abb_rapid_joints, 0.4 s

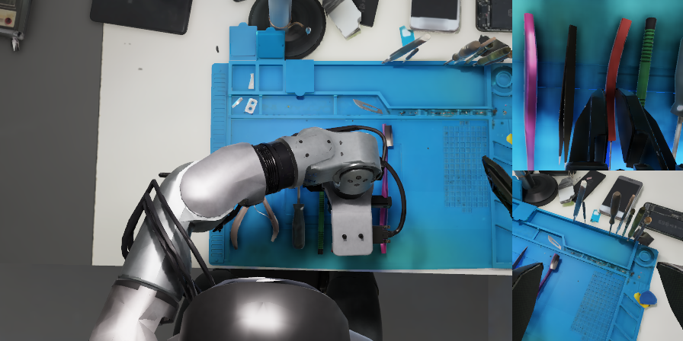R joints -9 -47 -48 -39 9 81 76, 240 -272 201, 73 34 -60, 40 -92 -4, 82. L joints -88 0 -95 40 -7 -21 -74, 166 -88 21, -36 -1 -93, -6 100 1, 8. Camera 154 10 865, 8 3 -100, 4 -100 -3
T_ROB_R: MoveAbsJ [-8.8,-46.8,-48.1,-39.4,8.9,81.0,75.8], vmax, fine, tool0;
T_ROB_R: g_MoveTo 81.7;
T_ROB_L: MoveAbsJ [-87.8,-0.2,-94.6,40.4,-6.9,-20.7,-74.5], vmax, fine, tool0;
T_ROB_L: g_MoveTo 8.3;

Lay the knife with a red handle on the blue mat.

T_ROB_R: g_MoveTo 81.8;
T_ROB_L: MoveAbsJ [-87.9,-0.4,-94.2,40.9,-7.0,-20.4,-74.1], vmax, fine, tool0;
T_ROB_L: g_MoveTo 23.3;
